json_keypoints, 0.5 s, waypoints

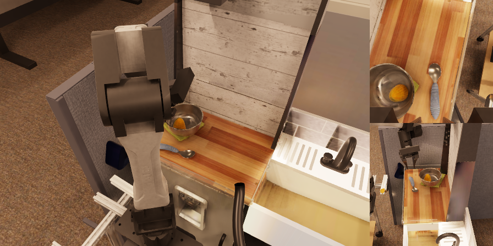R 229 140 104, 16 -42 -89, -97 -23 -7, 32. Camera -192 -183 640, 61 35 -71, 50 -87 0
{"arm": {"points": [208.9, 190.2, 211.0, 254.0, 146.1, 105.6, 203.1, 133.9, 102.0]}}

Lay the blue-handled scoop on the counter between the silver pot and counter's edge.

{"arm": {"points": [208.3, 190.3, 214.6, 254.4, 147.1, 109.3, 203.7, 134.9, 105.0]}}
